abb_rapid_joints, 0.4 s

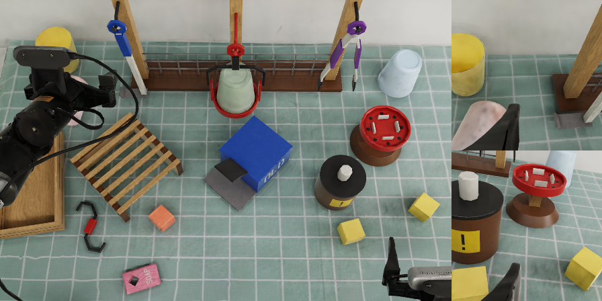R joints -4 -2 1 2 24 -12, 172 -306 119, 94 -7 -34, -1 -98 18, 100. L joints -2 86 -56 -41 8 37, 444 260 184, 83 -14 -55, -10 -99 9, 91. Camera -4 -1 862, 41 2 -91, 2 -100 -2
T_ROB_R: MoveAbsJ [-3.9,-1.8,0.6,1.7,24.0,-12.5], vmax, fine, tool0;
T_ROB_R: g_MoveTo 100.4;
T_ROB_L: MoveAbsJ [-1.6,86.2,-56.2,-41.1,8.5,37.1], vmax, fine, tool0;
T_ROB_L: g_MoveTo 91.5;

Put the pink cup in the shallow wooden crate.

T_ROB_L: MoveAbsJ [10.4,102.9,-83.9,-19.0,48.0,28.6], vmax, fine, tool0;
T_ROB_L: g_MoveTo 91.9;
